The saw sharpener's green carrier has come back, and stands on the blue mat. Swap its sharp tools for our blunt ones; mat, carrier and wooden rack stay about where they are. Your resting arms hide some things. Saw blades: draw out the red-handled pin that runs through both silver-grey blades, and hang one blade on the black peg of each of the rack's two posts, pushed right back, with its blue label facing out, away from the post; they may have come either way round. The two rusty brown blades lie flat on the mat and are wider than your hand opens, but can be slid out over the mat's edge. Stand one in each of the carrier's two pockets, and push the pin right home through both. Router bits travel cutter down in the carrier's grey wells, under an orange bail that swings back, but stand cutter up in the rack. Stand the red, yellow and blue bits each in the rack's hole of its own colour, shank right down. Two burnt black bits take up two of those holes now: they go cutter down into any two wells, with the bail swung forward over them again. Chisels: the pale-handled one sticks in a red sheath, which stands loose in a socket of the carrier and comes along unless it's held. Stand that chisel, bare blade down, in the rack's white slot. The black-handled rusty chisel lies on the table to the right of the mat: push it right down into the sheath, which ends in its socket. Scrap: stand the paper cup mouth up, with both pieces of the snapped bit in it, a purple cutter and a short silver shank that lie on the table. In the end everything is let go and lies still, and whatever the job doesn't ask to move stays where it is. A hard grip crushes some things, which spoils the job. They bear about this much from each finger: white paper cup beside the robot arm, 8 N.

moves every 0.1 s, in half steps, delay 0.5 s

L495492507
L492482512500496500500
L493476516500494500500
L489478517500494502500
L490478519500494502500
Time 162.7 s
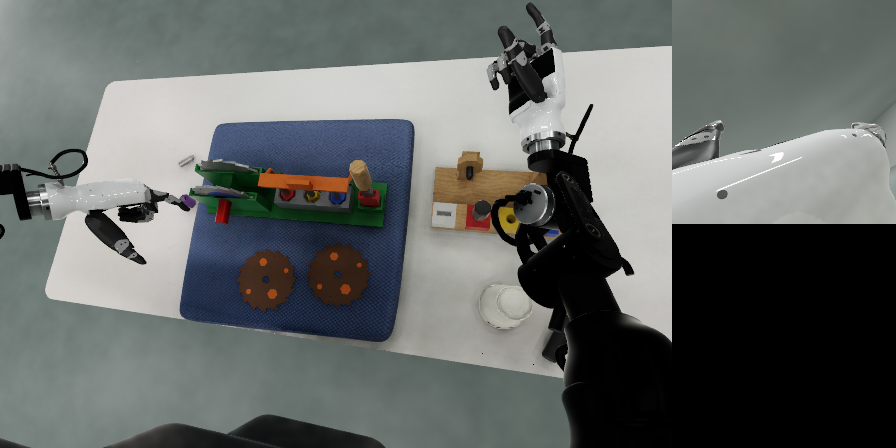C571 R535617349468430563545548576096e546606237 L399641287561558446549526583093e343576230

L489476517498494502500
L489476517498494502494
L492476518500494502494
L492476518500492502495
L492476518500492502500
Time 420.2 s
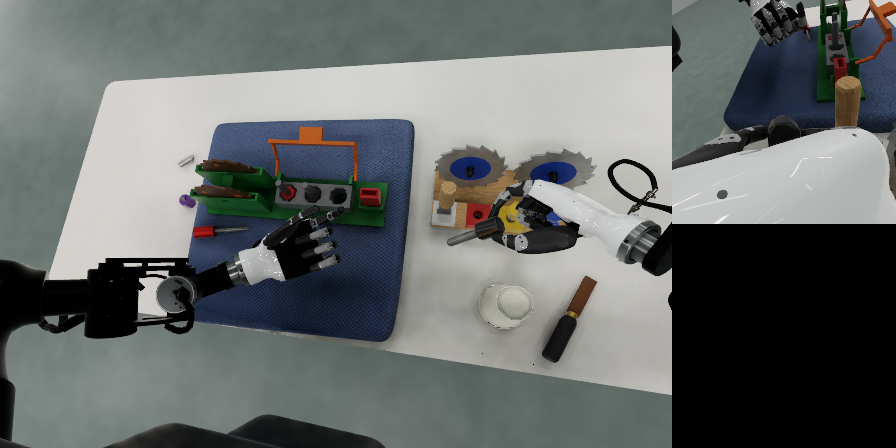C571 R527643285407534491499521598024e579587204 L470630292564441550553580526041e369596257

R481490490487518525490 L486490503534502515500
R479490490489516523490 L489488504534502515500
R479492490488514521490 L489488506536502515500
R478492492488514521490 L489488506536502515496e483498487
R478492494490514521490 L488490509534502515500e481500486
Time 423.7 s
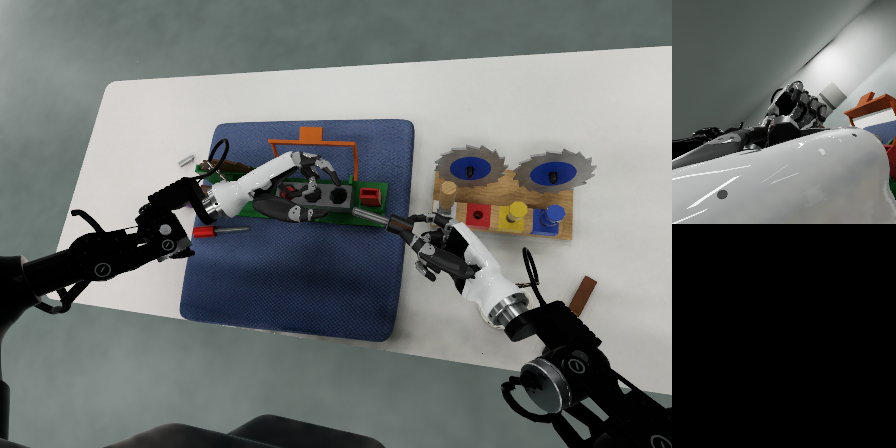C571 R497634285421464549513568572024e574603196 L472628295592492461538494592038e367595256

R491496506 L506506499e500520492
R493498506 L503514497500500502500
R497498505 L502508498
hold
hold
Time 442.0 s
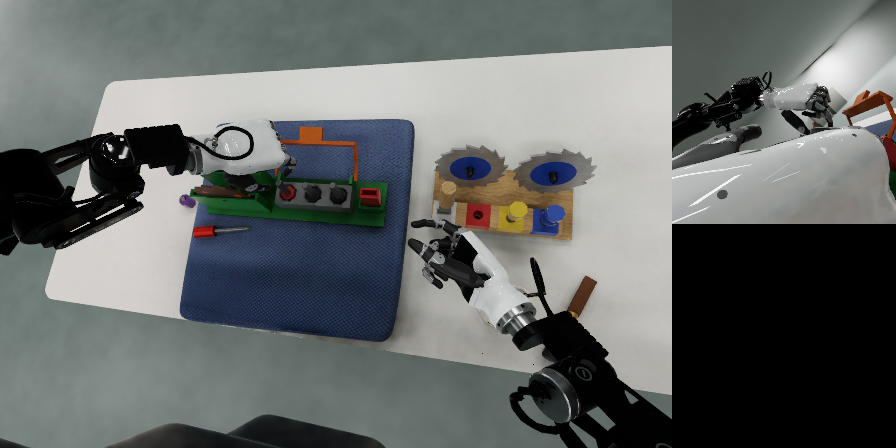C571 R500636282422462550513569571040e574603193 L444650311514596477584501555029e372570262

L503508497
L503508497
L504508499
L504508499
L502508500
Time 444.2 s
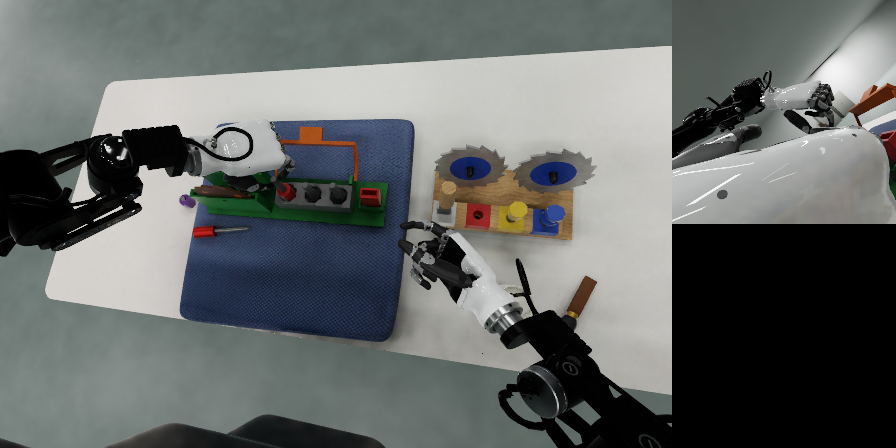C571 R496637282424458550507571570040e572606194 L444648310514596477584501555011e371569262

R480504502499500504500 L502468500497498497494
R480502500499500504500 L502468500497498495494
R482502500499498504500 L502468500499498494494
R482504502499498504500 L502468498499498494494
R480504502 L503468495497498495494
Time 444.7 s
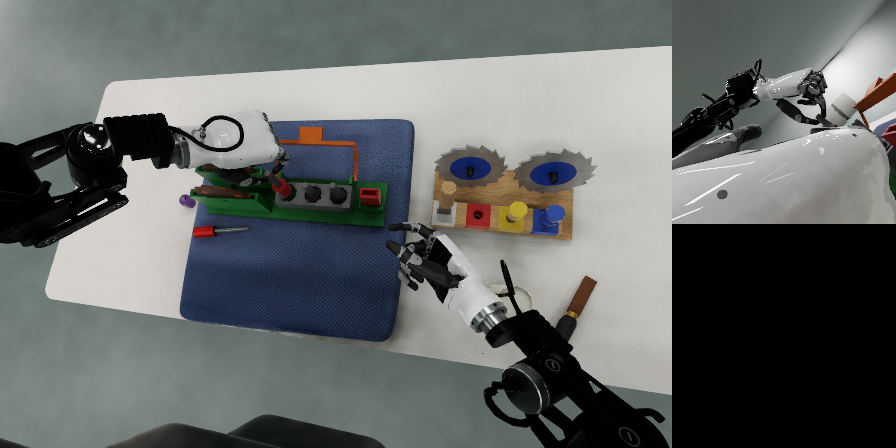C571 R492638282425456550504572569040e570609195 L445641309515596476583500555011e370566261

R480504500499500504500 L503470495495496495494
R480504502 L505470495494496493494
R480502502499498504500 L505470493496496491494
R480500502 L504470491494496489494
R480502502499500504500 L506474489491494488494
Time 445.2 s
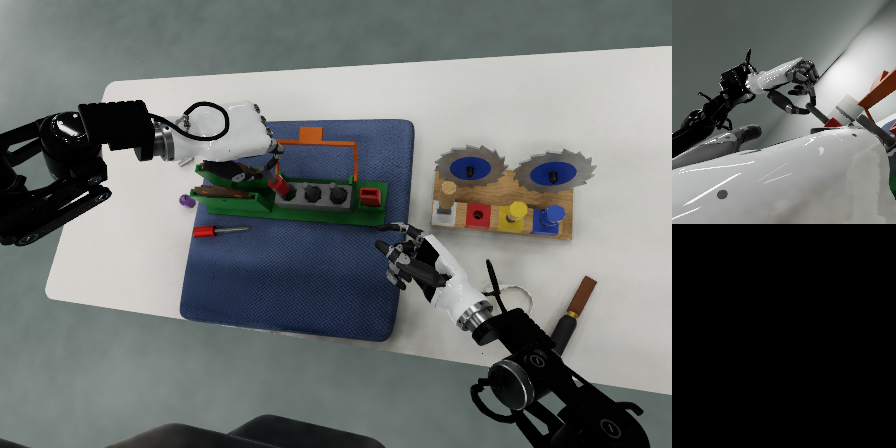C571 R487639283427454550502573569040e568612196 L445634308520594474582499557011e368563259

R480502502 L506474489491492486494
R480502502499498504500 L507480484488490482494
R482502504 L506484482483488479494
R488500503 L502492489489494486494
R486500501498500502500 L502498491490492484494
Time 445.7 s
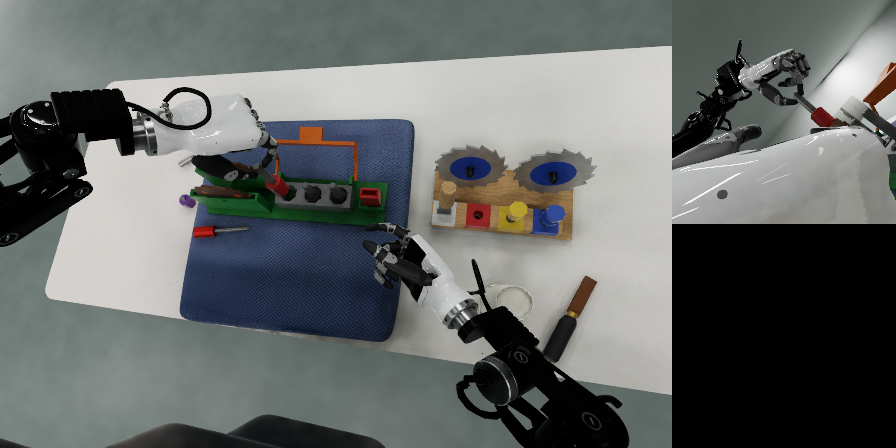C571 R483640283428452550499573568040e565615198 L447627306529591469579496561011e366562257

R484500501499500504500 L509496486485488477494
R486500501 L503502487486490485494
R488500503 L502506489486490485494
R486498503498498502500 L507504486485490477494
R486498503 L503508487486492483494
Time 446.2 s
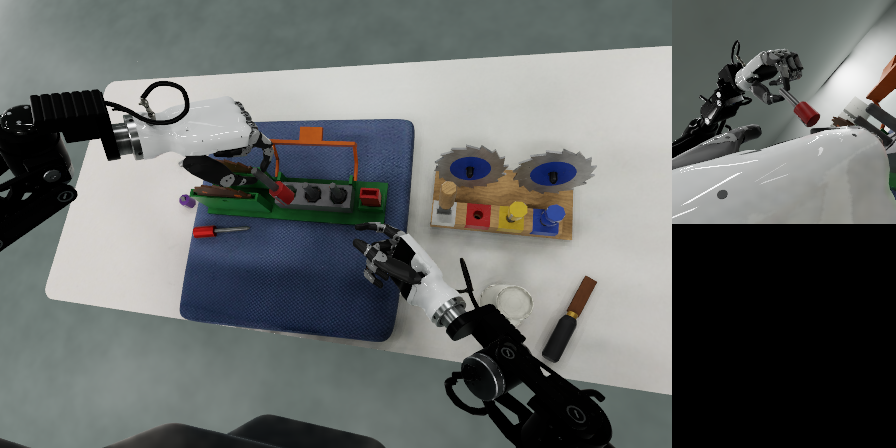C571 R479640284429451550497574568040e563617199 L449622303545581462574491567011e362563254

R487498505501500504500 L502508489486492485494
R487500505 L504506491488490480494
R486498503 L502510489486490481494
R490498502 L500508492492494490494
R492498502498498502500 L503506495492496490494
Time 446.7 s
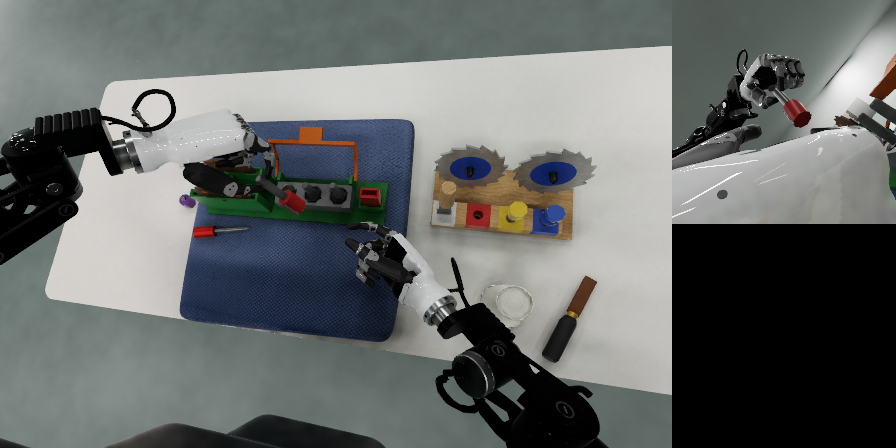C571 R476640284430450550495574567040e561619200 L450623299561566457565488575011e359568252

R490498502 L505504495491494486494
R490498502 L503508495491492486494
R490498502 L503508493489494486494
R492498502 L501504496492496491494
R492498502498500502500 L500504500494496491493
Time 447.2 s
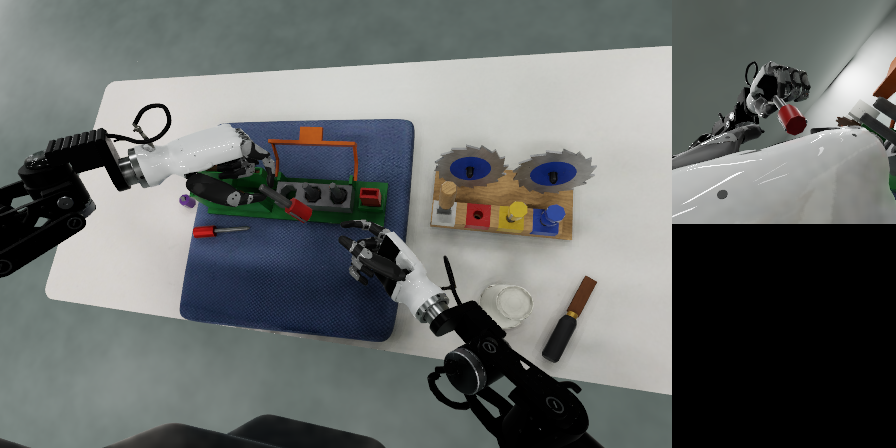C571 R474640285430449550494574567040e559620201 L451624297573552455558488581011e356572251

R490498502 L503504497493494487493
R491498504 L501508496491494488493
R491498504500498502500 L503506495489494488493
R492498502 L503504497492494490493
R492498502498500502500 L503506497494496489493e497524495
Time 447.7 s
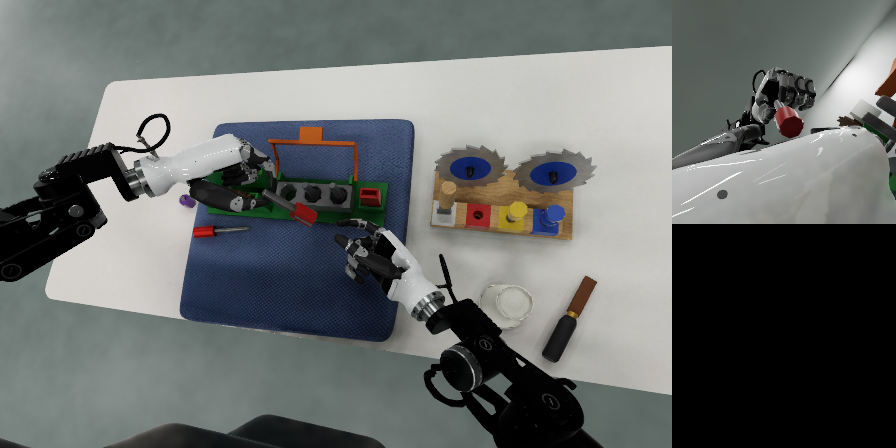C571 R473640285431448550493574567040e558621202 L452625296580540456552489584011e355575250

R491498504 L503506497491496488493
R491496504 L501516494487494486493
R491496504498498502500 L501510496489492486493
R493498504 L502506498494494489493
R494498501 L503502497497498495493
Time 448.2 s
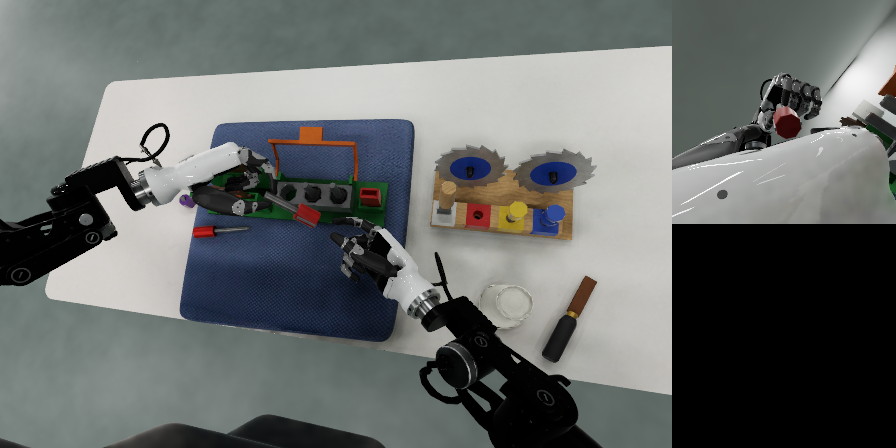C571 R471639286431447550492574566040e557621203 L452626296586528458546490588011e355579249

hold
hold
hold
hold
hold
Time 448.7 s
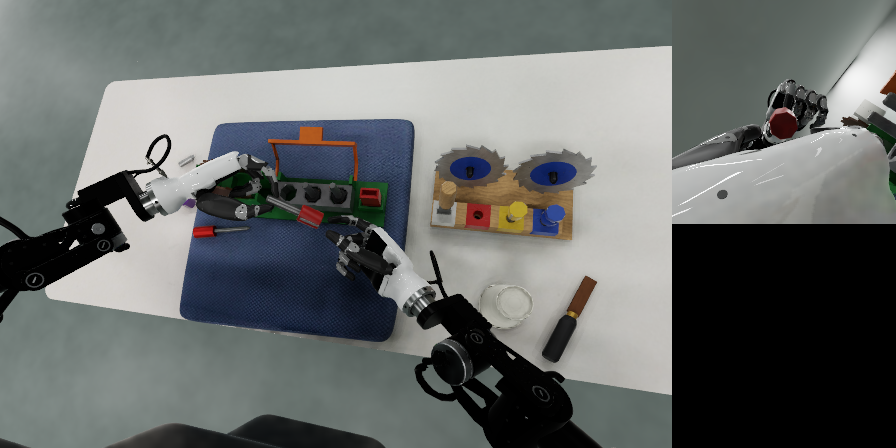C571 R469639287432447550490575566040e556622204 L452628295591516461541492591011e354584248

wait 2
R491498506
R482496510
R482496510
R489498506
R486494509
R481488514
R486488509502500500460
R497496505502500500460
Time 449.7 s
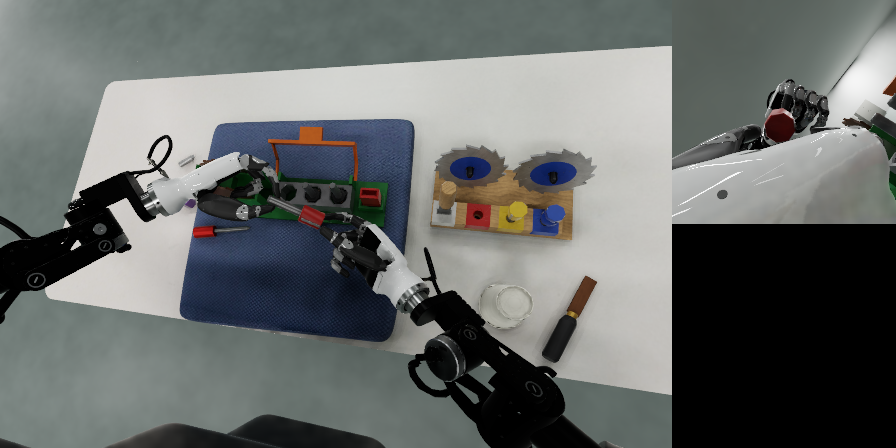C571 R467638288432447550490575566040e555622206 L452628295591515461541492591011e354584248

R503502503500502500479
R502502502500502500479
R502502502500502500479
hold
hold
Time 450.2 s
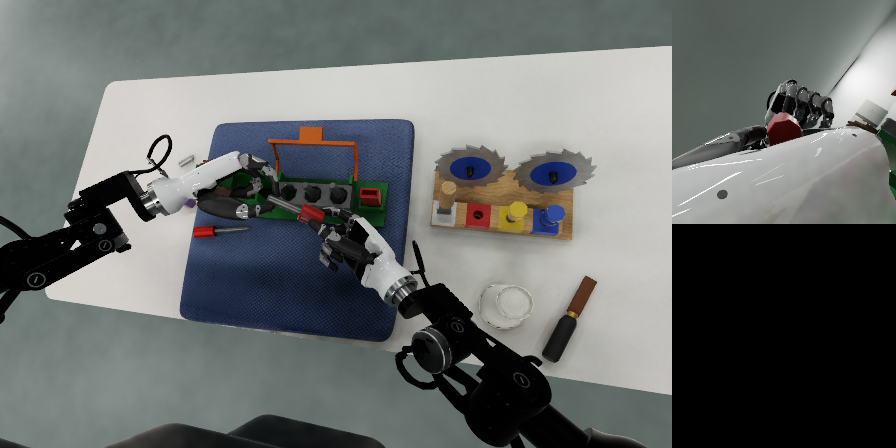C571 R463636290432447550490575566025e552623208 L452628296591516461540493591011e354584248

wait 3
L500500498500502500527
L500500498500502500527
L500502500500500500516
R497496497 L495504507500498502505
R498496498 L493504506
R498496498 L491502506
R507492492502498498490 L486500509
R514488487503496497490 L478498513
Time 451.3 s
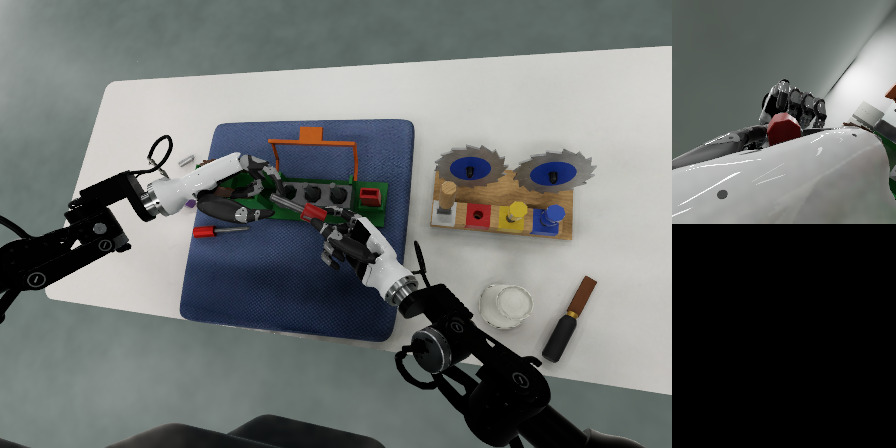C571 R464637291432447551491575566025e552623208 L452628295590515460542492590027e354584248

R522490487505498495490 L474496514500496502500
R523490485505498493490 L474494512501494504500
R525490484505496493490 L475492509501494504500e486496483
R526490486505496493490 L476490511501496504500e486498483
R526490486505498495490 L473498508499496504500
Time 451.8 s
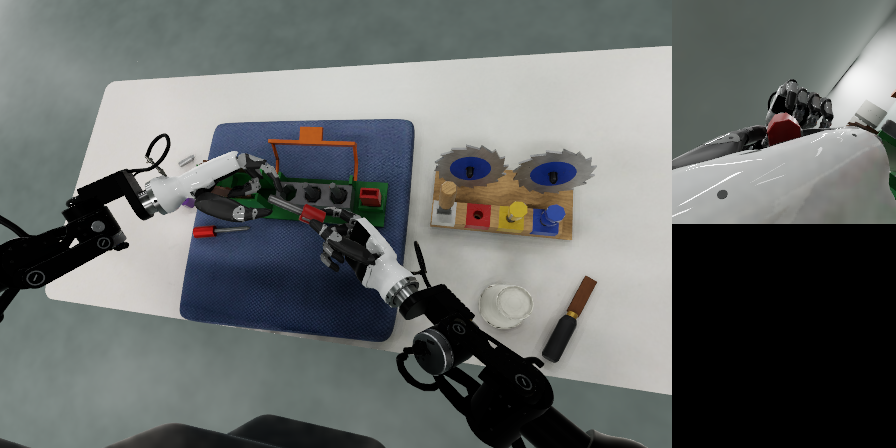C571 R464635289431447549490574566025e553623208 L451628296590515459542492590028e354584248

R520492488505498495490 L475498509499494504500
R520492490505496493490 L475494507499492506500
R522490489507496492490 L473488506502490508500
R526492488509496492490 L469488507502488510500
R528492488509496492490 L467492507502488510500
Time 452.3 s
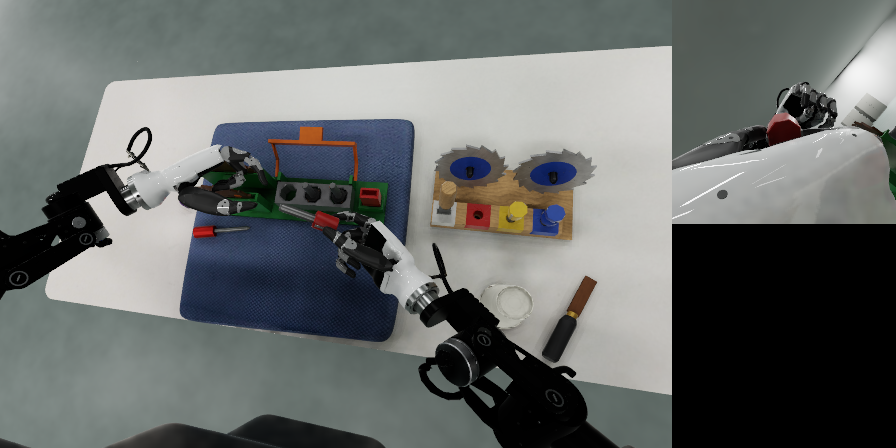C571 R470632286427448545492572569025e560618205 L446626298591517462539493592028e351582245

R528494490506496490490 L466492505502488508500
R525494491507496492490 L470494504502490508500
R525494491508494490490 L470496504502490508500
R527494492508494490490 L468500505502490508500
R529496494508494488490 L466502503502490508500
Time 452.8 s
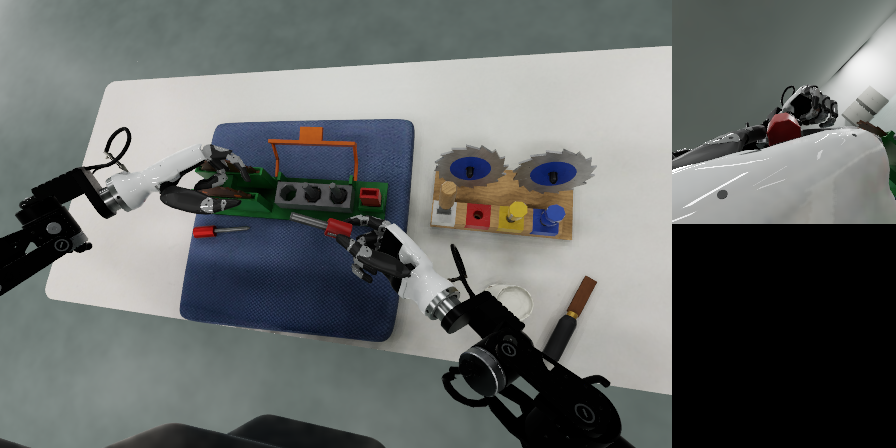C571 R476630283423450540494568573025e565614203 L440624299592523469533495594028e348578241

R527496494508494490490 L468502503502492508500
R527496494510494490490 L470504502499492506500
R528496498510496488490 L470506502499492506500
R531498500509494486490 L469510500501492506505
R528498498512492487490 L467510501501492506505
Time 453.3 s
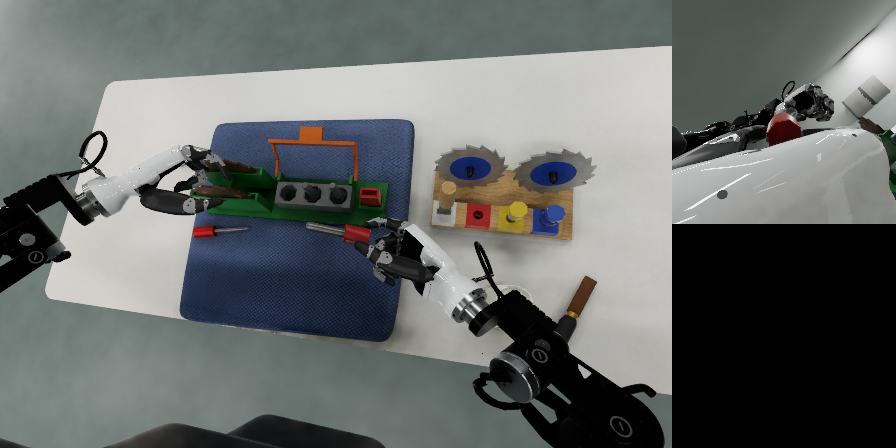C571 R482629280418454533495564577025e570608200 L433624299593530477526496597028e345574235

R531502500511494485490 L469512500499492506500
R531500500511494485490 L469512500499492506500
R531500502511494485490 L471514498499494506500
R531502503511494485490 L469514500501494506500
R531502503511492485490 L471514500501492506500
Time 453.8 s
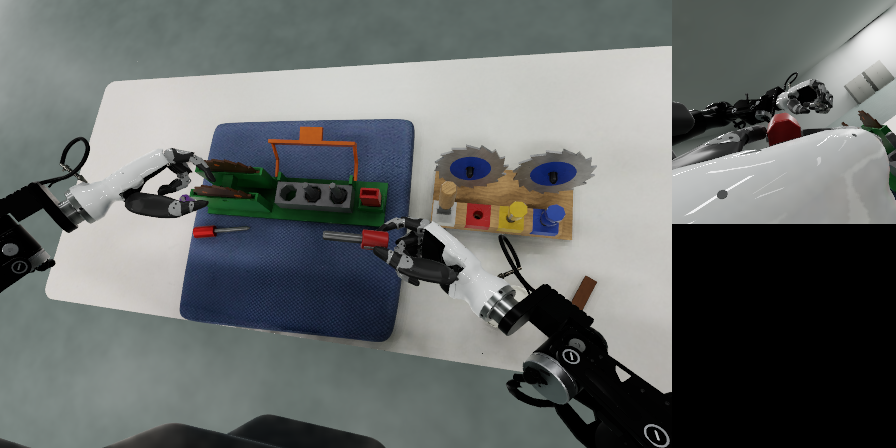C571 R488628278412460524496558581025e574602199 L426625299592535482520497598030e343572231

R531504503511492483490 L471514498499492506500
R530504506513492483490 L471516498499494504500
R530504506513492483490 L471516500501494504500
R530504508513492483490 L471516500501494506500
R530504508513492483490 L471516500501494506500
